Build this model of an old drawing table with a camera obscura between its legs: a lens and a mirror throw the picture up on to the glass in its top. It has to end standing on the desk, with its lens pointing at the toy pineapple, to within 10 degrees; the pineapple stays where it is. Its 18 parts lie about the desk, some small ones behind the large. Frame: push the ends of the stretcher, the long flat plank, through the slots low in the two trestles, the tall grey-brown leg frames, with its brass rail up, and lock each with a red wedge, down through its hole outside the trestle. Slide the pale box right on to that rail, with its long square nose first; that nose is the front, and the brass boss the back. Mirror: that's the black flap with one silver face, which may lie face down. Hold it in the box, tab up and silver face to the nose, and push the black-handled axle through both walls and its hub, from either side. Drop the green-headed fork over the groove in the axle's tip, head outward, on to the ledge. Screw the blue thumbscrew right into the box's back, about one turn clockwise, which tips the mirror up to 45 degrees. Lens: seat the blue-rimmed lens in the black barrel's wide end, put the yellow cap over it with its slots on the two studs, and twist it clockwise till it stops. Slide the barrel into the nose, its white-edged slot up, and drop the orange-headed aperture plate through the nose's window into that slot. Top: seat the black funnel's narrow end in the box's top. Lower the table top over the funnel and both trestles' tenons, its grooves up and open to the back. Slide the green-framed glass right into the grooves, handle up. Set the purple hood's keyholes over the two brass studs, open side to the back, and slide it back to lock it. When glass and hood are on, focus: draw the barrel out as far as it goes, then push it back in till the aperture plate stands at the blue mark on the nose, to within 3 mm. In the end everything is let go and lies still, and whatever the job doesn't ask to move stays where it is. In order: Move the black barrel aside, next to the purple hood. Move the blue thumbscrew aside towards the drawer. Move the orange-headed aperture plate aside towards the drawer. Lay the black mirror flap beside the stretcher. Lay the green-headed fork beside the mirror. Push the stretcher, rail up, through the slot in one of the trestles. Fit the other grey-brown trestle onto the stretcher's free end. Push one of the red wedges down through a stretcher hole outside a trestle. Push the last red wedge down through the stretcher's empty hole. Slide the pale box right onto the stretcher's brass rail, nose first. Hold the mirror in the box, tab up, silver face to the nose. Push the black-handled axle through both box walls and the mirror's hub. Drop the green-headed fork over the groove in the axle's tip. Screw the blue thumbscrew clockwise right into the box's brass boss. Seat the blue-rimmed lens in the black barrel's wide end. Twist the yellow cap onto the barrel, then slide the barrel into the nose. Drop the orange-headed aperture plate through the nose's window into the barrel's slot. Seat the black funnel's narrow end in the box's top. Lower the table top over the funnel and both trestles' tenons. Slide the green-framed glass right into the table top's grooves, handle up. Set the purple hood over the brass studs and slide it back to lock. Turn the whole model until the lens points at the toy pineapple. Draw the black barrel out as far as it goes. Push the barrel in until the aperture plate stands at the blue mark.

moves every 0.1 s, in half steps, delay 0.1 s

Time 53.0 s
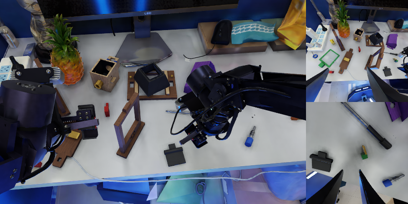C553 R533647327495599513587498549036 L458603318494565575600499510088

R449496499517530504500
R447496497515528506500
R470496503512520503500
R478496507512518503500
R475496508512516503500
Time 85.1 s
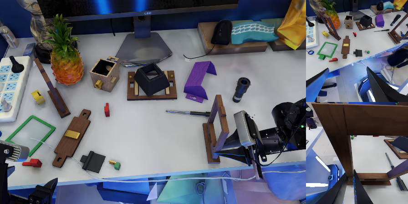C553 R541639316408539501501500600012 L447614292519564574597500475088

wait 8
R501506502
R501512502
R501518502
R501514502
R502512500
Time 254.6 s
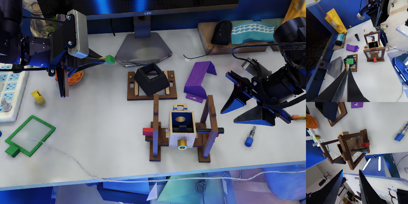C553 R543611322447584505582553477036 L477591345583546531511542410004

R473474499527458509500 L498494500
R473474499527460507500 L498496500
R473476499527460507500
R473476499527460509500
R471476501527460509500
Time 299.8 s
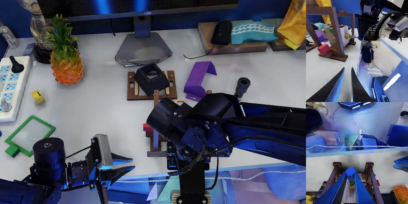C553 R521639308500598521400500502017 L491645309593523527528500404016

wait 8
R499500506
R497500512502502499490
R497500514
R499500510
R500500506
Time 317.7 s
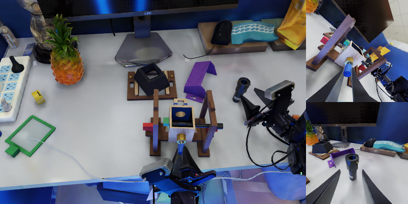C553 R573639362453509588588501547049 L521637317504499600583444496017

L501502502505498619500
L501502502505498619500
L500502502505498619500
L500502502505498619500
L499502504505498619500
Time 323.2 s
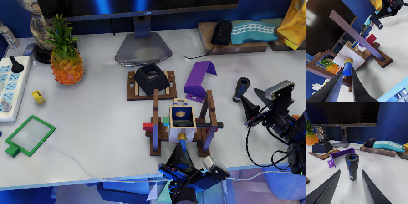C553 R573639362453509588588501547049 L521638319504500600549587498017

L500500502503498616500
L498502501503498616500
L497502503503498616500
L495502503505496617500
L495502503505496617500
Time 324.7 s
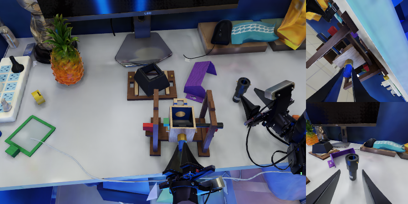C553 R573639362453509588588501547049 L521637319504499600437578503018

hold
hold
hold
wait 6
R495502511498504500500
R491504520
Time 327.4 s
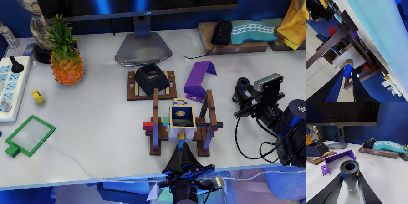C553 R569639369457509590590500543031 L521637319504499600437578503018

hold
hold
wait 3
R502480500 L500500500500500500514
R504458501 L498500500500500500512
R500460500 L498496477499500496507
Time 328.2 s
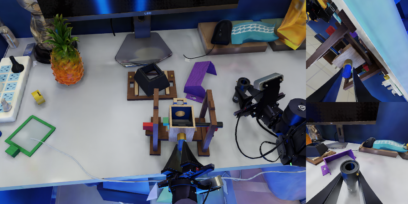C553 R569637369459512590591502541031 L519638320503500600436577502029

R500470502506498500490 L501494449500500494500
R498486500506496500490 L488484458497494479516
R498482501508496500490 L476474481495488464516
R498480501508498500490 L463470501493484455510
R495480503508496500490 L457476506493484455500
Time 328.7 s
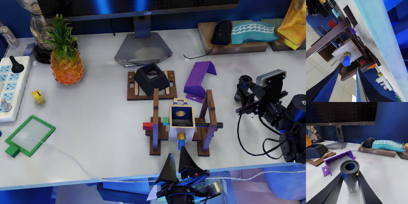C553 R570636369459513590591502541031 L514634315496504600451587494045

R496482501508496500490 L449482506492484457500
R496486501506498500490 L443484506495484455500
R498492500 L436486507497482456500
L434488508497482456500
L430490509497482456500
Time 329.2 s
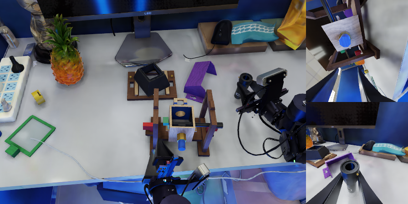C553 R569635369458510590591501542031 L501632317486511598478597486045

L425492510499482454500
L423494509501480457500
L425496510500482459500
L453496507502488469500
L453498507501488471500
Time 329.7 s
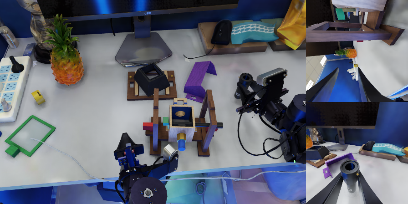C553 R569634369458510590591501542031 L484631320475517595508598484045

L445500507502486468500
L449498506503488474500
L449500508503488472500
L442500508504486470500
L449498508503486472500
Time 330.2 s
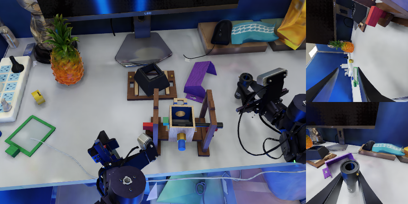C553 R569634369458510590591501542031 L469631322467523592531594488045

L449502508503486472500
L442504508504486470500
L447502507504486474500
L447502507504486474500
L442504508505484470500
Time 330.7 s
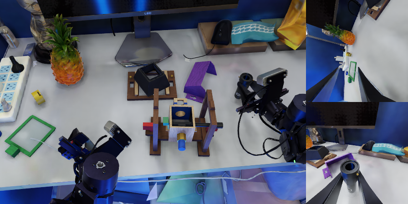C553 R569634369458510590591501542031 L457632324462528588547588493045

L449504506506486475500
L449506508506484475500
L442506510507482471500
L450502508506486475500
L450504508508484475500
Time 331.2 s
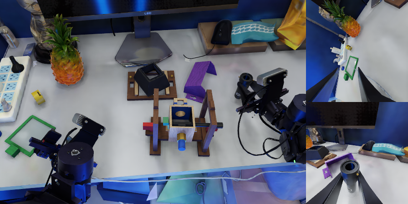C553 R569634369458510590591501542031 L442634326454532583563577505045

L446508509509482471500
L455506507508484477500
L452504509508482475500
L446506511511480472500
L457504508510484478500
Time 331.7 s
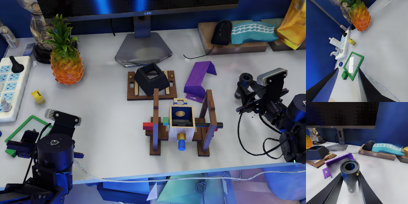C553 R569634369458510590591501542031 L429636328448537577574564518045

L457506508510482478500
L453510513511480474500
L435514512512472468500
L436518508512472468500
L444520509514472469500
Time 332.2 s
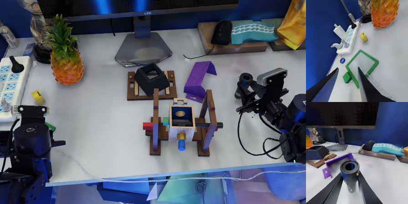C553 R569634369458510590591501542031 L415638330442542570580547538045

L448522509514470470500
L452522510514470470500
L454520509516470471500
L457522506515468473500
L464520503515470475500
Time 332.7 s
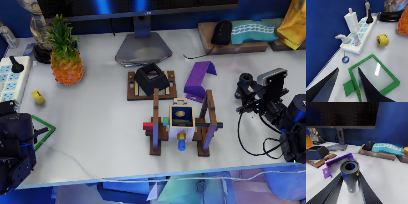C553 R569634369458510590591501542031 L403643332436549560575525561045

L477514500511478482500
L481512501510480484500
L485514502510480486500
L485514500510480486500
L490510499509484490500
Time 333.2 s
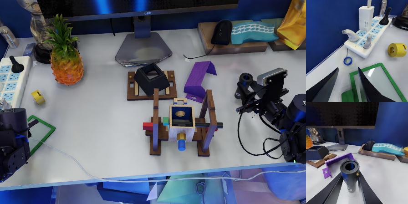C553 R569634369458510590591501542031 L398646333434553553567511573045

L488508499508484492500
L488508499508482492500
L488510499509480490500
L490510499509482490500
L493506496505488495500
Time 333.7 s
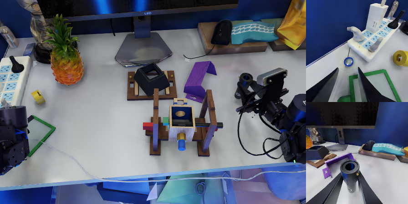C553 R569634369458510590591501542031 L395648334432556548558501581045

L497502497502492499500
hold
hold
hold
hold
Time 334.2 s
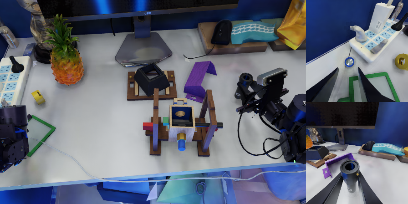C553 R569634369458510590591501542031 L395649333431556547556499583045

hold
hold
hold
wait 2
L492508506
L487514511
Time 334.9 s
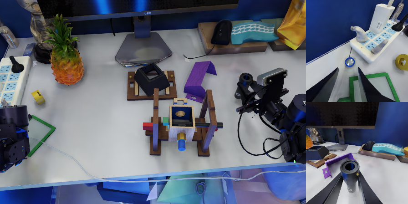C553 R569634369458510590591501542031 L395649334431555546555500583045

L482514512
L484510513
L488508514
L491508512
L491508512
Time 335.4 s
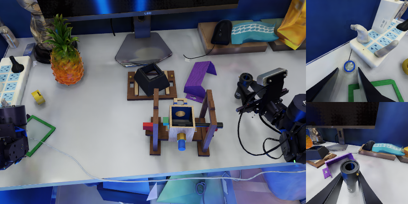C553 R569634369458510590591501542031 L391652335430555545554500584045

L489508512
L491506510
L496502507500502500460
L500500506500502500460
L501500504500502498468
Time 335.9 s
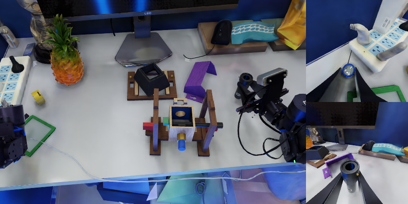C553 R569634369458510590591501542031 L390653337430555545554500584027

L501500502500502498474
L501500502500502498474
L501500502500502498474
hold
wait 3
R486478515496494499490
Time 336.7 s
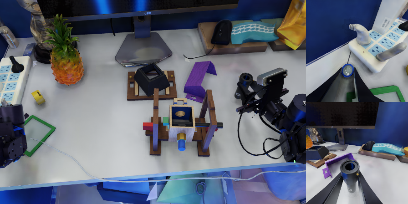C553 R569634369458510590591501542031 L390653337430555546555500584027

R472458530490488498490
R461448540486484497490
R471476524486486498490
R455472524482482498490 L504474501500502500490
R434452533480476497490 L508446500500506500490
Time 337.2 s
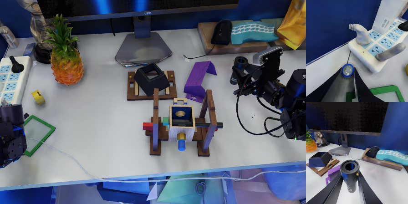C553 R561622378449517584586503551031 L391651337432557547556499583027

R410434537484468496490 L529416507500518502490
R402446527482464498490 L548406514498528501490
R410468514484468498490 L560422517496530501490
R418474504488472499490 L556438514496524501490
R425480502492474500490 L552446513498520501490
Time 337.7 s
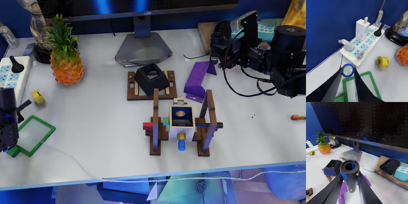C553 R542609384433523570573506568031 L401635341443558558571498571027

R451492500494482499490 L533462508500512502490
R448496495496480499490 L534460511501510502490
R436492494496478501490 L542456513499512504490
R421484492498474501490 L555442518501516502490
R444490492498480501490 L534458513501510502490
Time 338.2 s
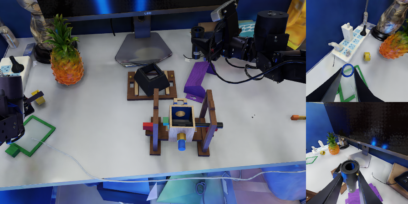C553 R528605384423524559562507578031 L413625344452559565580498561027

R447496489498480501490 L532464510500508502490
R439498487498478501490 L542460513499510504490
R420494482499472504490 L559448519501514502490
R442496483500478502490 L538462512501510502490
R449500481500480502490 L536464511501508502490
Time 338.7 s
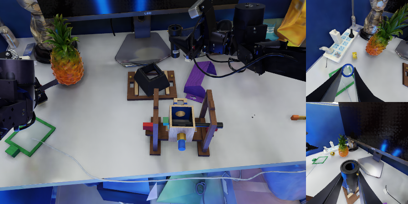C553 R513603381414523546548508587031 L424617347459559570586498552027

R439500478501478504490 L544460513501510502490
R423500472503472505490 L561450520501514502490
R442498477501478504490 L538470512500510502490
R450498477503480505490 L536474511499508504490
R443502473505478505490 L546472516499510504490
